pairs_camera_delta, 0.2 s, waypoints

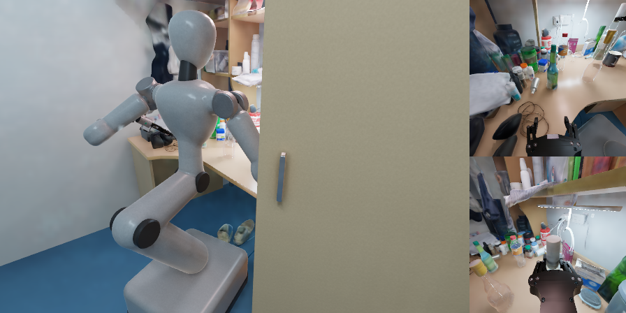R 204 -276 1391, 0 -28 96, 100 3 1, 32. L -431 -154 1542, 68 36 64, 55 33 -77, 69. Camera 769, 0 -92 -39

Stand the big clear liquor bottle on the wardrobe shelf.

R: position x=-3 y=-10 z=-5 rotation rx=+1.4 ry=-0.1 rz=-0.5 grip=-32
